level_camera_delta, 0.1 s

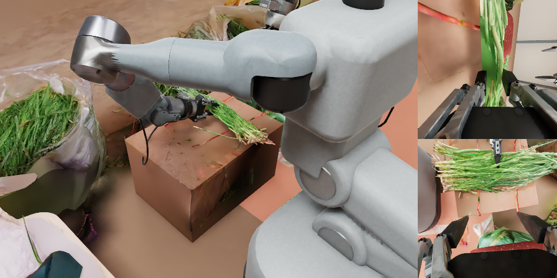R 170 630 1095, -28 93 -24, -64 1 77, 91. L 28 728 1015, 68 43 60, 34 -90 26, 24. Camera 1048, 0 65 76, 100 0 0

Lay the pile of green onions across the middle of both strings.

R499499501500500500499 L499505504500498501476
